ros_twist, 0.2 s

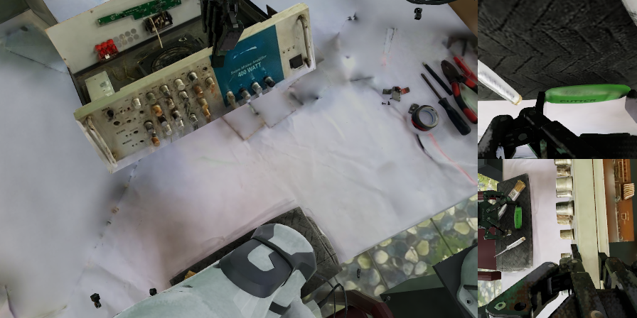R 566 -37 260, -45 38 -81, 88 2 -48, 19. L 267 65 30, 58 5 -81, -8 100 0, 81. Camera 168 108 974, 28 -14 -95, -43 -90 0

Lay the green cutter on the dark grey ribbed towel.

right_twist: {linear: {x: -0.018, y: 0.000, z: -0.014}, angular: {x: 0.02, y: -0.06, z: 0.01}}
right_gripper: {position: 0.000}
left_twist: {linear: {x: 0.002, y: 0.001, z: 0.012}, angular: {x: 0.00, y: 0.00, z: 0.00}}
left_gripper: {position: 0.088}
